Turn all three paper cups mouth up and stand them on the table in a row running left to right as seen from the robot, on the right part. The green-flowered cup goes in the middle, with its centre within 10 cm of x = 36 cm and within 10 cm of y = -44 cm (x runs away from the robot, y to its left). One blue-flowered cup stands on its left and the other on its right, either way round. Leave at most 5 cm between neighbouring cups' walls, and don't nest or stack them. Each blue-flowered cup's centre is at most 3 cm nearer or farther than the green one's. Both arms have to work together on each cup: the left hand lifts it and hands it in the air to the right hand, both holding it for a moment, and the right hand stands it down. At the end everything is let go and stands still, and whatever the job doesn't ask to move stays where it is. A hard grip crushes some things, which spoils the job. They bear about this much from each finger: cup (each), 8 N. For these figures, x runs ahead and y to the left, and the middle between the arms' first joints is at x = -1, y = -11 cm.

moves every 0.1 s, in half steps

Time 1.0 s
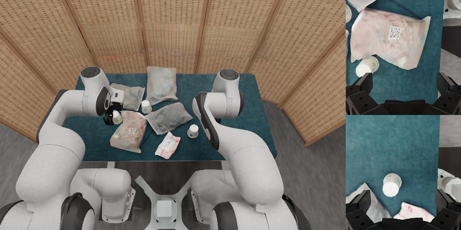C561 R553714363502600498499498400085e550626246 L426714364498600499499499400085e426627247

R513500498 L511500502
R524500495 L523500501
R549500490 L549500504
R563500485 L565500505
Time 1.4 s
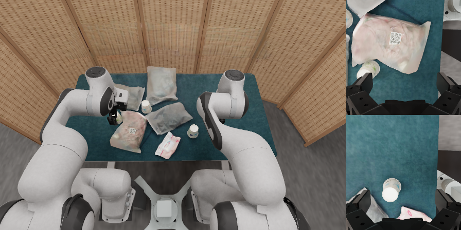C561 R560714362502600498499498400085e550627245 L432714364498600499499499400085e426626247

R572500484 L573500507
R570500485 L571500506
R568500486 L571500506
R570500485 L572502508
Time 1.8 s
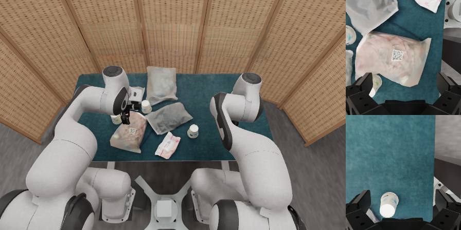C561 R574715359502600498499498400085e549627244 L447713365498600499499499400085e426625251

R554498489 L572502508
R539498492 L571504506
R516500498 L571506506502498499500
R507502500 L571512506
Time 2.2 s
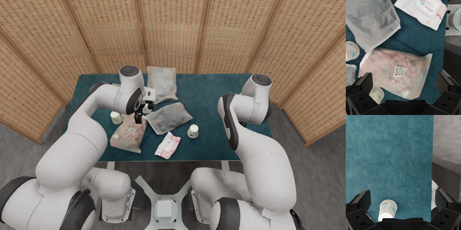C561 R581714357502600499499499400085e549627244 L462714367498600500499500400085e428623256

L568518506
L568520506
L566524507
L568526506
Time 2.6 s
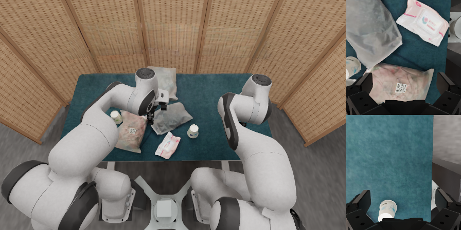C561 R581715357502600498499498400085e549627244 L476719368498600500499500400085e430621263

L565530505
L563532507
L561536506
L561538506
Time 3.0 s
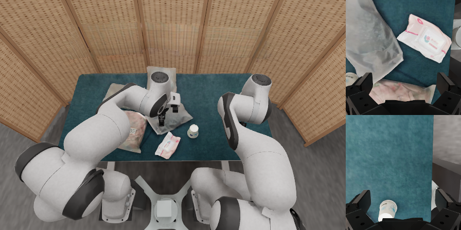C561 R581714357502600498499498400085e549627244 L489726369499600499500499400085e433620273

L559540507
L559538507
L559540507500498500500
L559538507
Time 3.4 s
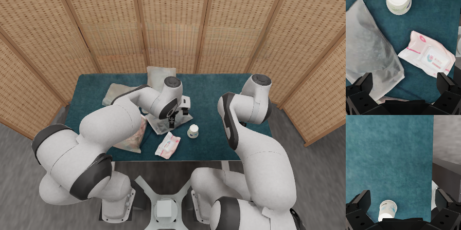C561 R581714357502600498499498400085e549627244 L501734370499600499500499400085e437620285

L558540506
L558538506
L561538506
L559538507
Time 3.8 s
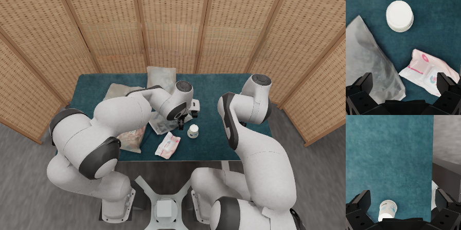C561 R581714357502600498499498400085e549627244 L514742371499600499500499400085e441622297

L559540507502500499500
L559540507
L558538506
L553534506
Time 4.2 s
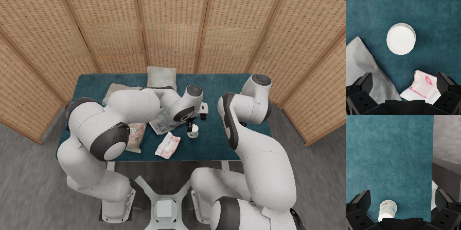C561 R581714357502600498499498400085e549627244 L526751371500600500500500400085e445626309

L535524507
L523520505
L522518504
L526520502
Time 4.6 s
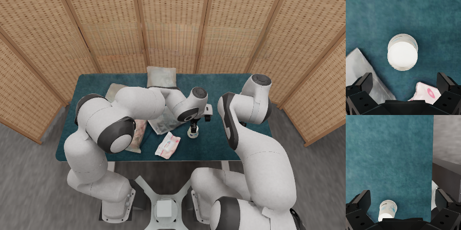C561 R581714357502600498499498400085e549627244 L532755372500600500500500400085e448629315

L520518503
L513512505
L512510504
L511512502
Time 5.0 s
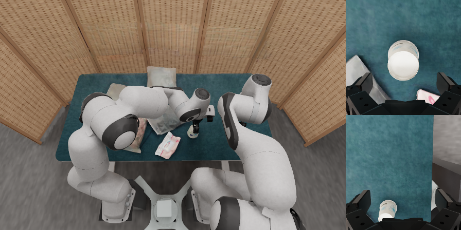C561 R581714357502600498499498400085e549627244 L535757372500600500500500400085e450632318

L507514503
L507514503
L506512501
L504506499
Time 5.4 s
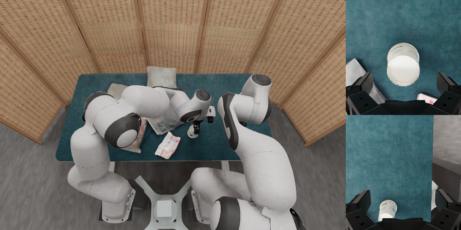C561 R581714357502600498499498400085e549627244 L536760372500600500500500400085e451633320

hold
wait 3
L501506502
L500512503
L501514502
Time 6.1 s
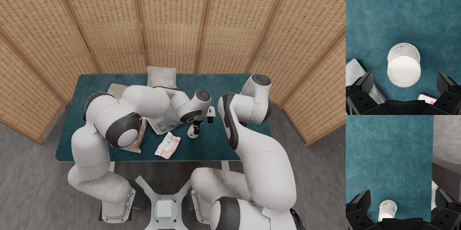C561 R581714357502600498499498400085e549627244 L535761373499600500500500400085e452633321

L501514502
L501512502
L501512502
L501514502500498500485
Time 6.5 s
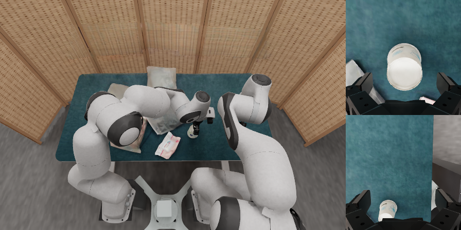C561 R581714357502600498499498400085e549627244 L535764373499600500501500400083e453634322

L503514500500498500485
L503510500500500500489
L501512502
L500512503
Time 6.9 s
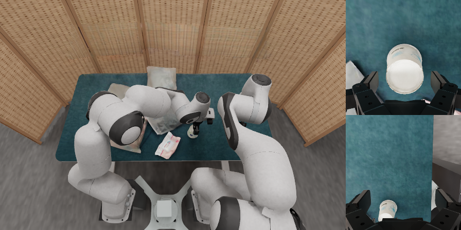C561 R581714357502600498499498400085e549627244 L535766373499600500501500400070e453635323

L501514502
L502514499500500497486
L502512499502500499486
L500512500500500500489
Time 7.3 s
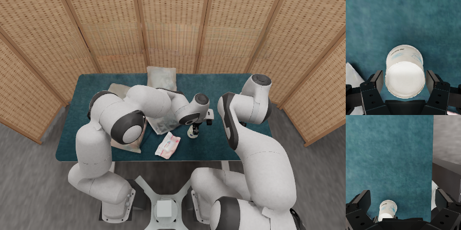C561 R581714357502600498499498400085e549627244 L535768373500600500501500400057e454636324

L501512502
L501512502
L500514500
L502514499
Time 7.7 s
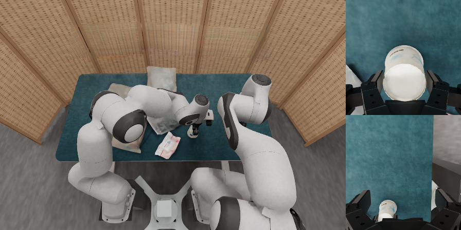C561 R581714357502600498499498400085e549627244 L535771373500600500501500400056e455638325

L502514499
L501516502
L501516502
L501518502
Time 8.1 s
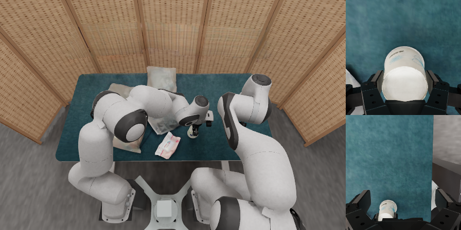C561 R581714357502600498499498400085e549627244 L536773373499600500501500400056e455638326

L500500500
L500500500
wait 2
L500488500
L500478500
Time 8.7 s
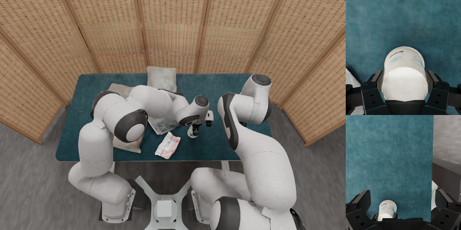C561 R581714357502600498499498400085e549627245 L536772373500600500501500400056e455638325

R500502500 L499450498
R500504500 L499432496
R500506500 L498446497
R493510505501500504500 L496450498500500493500
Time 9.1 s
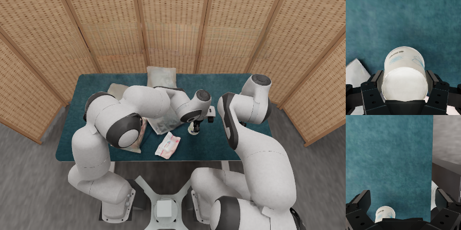C561 R581715357502600498499498400085e549627245 L536760373500600501501501400056e452633319

R487512506501500512500 L496448498498500484500
R484514509502500516500 L492428499499500481500
R495508506501500509500 L492452496499502488500
R482508513502500516500 L492462496498502484500
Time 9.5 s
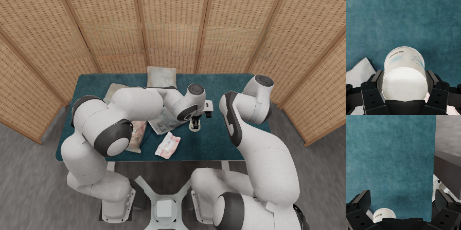C561 R578717359494600498499498400085e551626247 L535748374511599501501501400056e446627311

R464512518501500526500 L486456505499500474500
R465512520500498527500 L475442510500500473500
R465514523501498529500 L471448504499502471500
R452514526501500536500 L480462502498502462500
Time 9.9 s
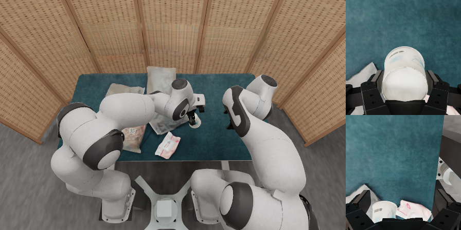C561 R570720363473596498500498400085e556624253 L531738376532595501501500400056e442623301

R448518530502500540500 L466478514499500457500
R449518531502500540500 L461490510500500458500
R448516530502500540500 L473496507500502458500
R449516529502500540500 L472496512501502460500
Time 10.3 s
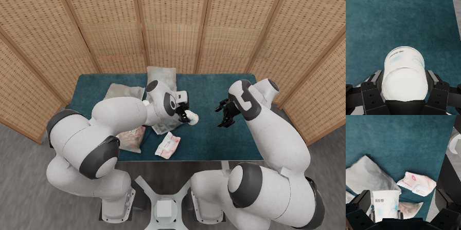C561 R559724368446584498500498400085e561621265 L524736379558581501501500400056e439621296

R450516530500500539500 L468496513501502460500
R450516533502500540500 L469496512502500457500
R451516532503500539500 L469498512502500457500
R451516532503502539500 L468498513501500460500
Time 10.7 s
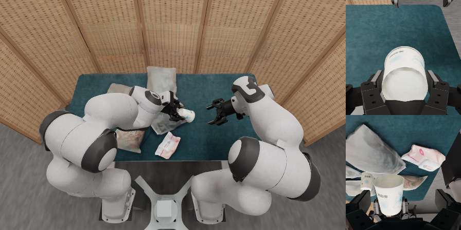C561 R548728374424566499501498400085e562620281 L517735382580560501501500400056e436621298

R450514530500502539500 L469498515501500460500
R451514532502500540500 L469498515501500460500
R453516533503500539500 L468498513500500458500
R453516533503502539500 L469498515501502460500
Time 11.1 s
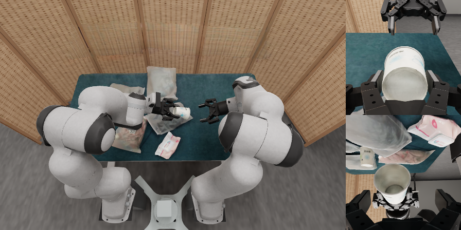C561 R536731380409541499501499400085e559622301 L510734384594534501501499400056e432623308

R455512529502502538500 L470498516502500462500
R462510527500500532500 L474498516501500467500
R473506521502500523500 L483496510502500474500
R481500518504502519500 L489496505501500480500
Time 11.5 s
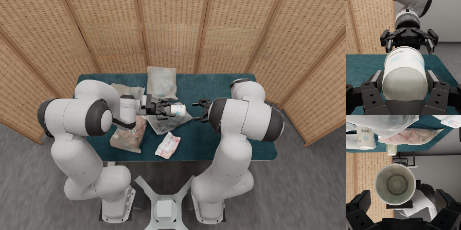C561 R528733384402521498502499400085e555628318 L505734387599513501501499400056e426628319

R484498516503504518500 L492496503501500484500
R485502513502502516500 L491498504501500487500
R486504512502500513500 L492500506502500489500
R489500512501500512500 L495498503500502490500
